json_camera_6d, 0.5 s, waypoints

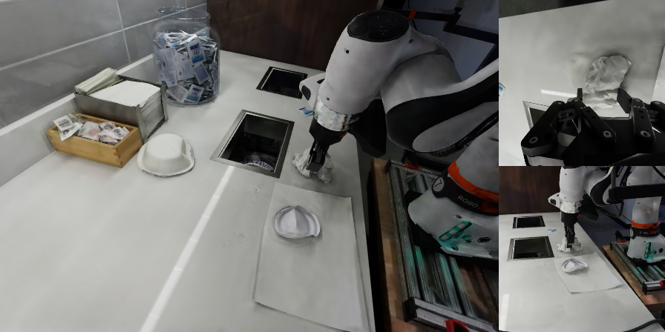R 163 -21 614, -1 47 88, -32 83 -45, 59. Camera 416, 10 -74 -66
{"arm": {"position": [0.163, -0.021, 0.614], "rotation": [0.946, 0.290, -0.145, -0.324, 0.834, -0.448], "gripper": 0.059}}

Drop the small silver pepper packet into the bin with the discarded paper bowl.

{"arm": {"position": [0.167, -0.029, 0.617], "rotation": [0.974, 0.208, -0.091, -0.202, 0.615, -0.762], "gripper": 0.000}}
